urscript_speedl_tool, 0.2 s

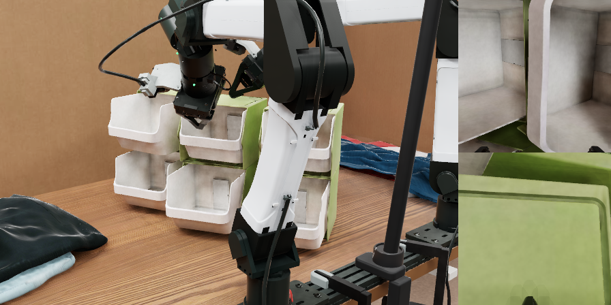R 14 222 1253, -69 68 24, 34 0 94, 0. L -47 235 1082, 4 74 68, 28 -66 70, 45. Camera 489, 0 27 96, 100 0 0

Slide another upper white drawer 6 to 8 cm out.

speedl(in_tool([0.003, 0.000, -0.001, 0.00, 0.00, 0.00]), a=5) # right
rq_move(255) # right
speedl(in_tool([-0.004, -0.004, 0.116, -0.04, -0.02, 0.04]), a=5) # left
rq_move(139) # left
